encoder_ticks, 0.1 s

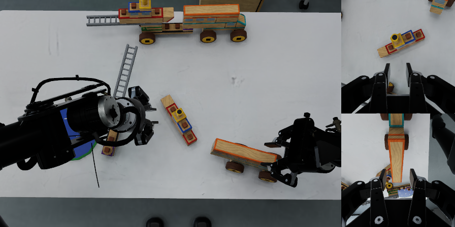R joints 118 -68 -47 113 -110 21 33, 280 -211 192, 12 45 -89, -96 28 1, 46. L joints -101 29 16 -94 -77 38 17, 381 66 178, 21 -36 -91, -98 -12 -18, 30. Camera 166 21 1005, 26 0 -97, -1 -100 0
3388,1278,1518,3338,793,2281,2426,46,898,2378,2224,979,1169,2485,2243,30

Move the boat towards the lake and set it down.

3389,1278,1517,3338,793,2281,2426,46,886,2284,2229,1067,1021,2547,2182,31
